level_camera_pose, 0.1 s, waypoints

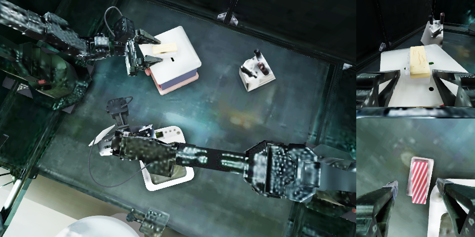R -155 632 60, -25 95 19, 93 19 30, 51. L -57 567 321, 95 29 15, 15 1 -99, 50. Camera 689, 1 98 19, 100 -1 0
R461658265475595519593519530051 L486642330595529515515501401050

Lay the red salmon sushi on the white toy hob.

R461664270476595518594519528052 L486641329595529514514501401052
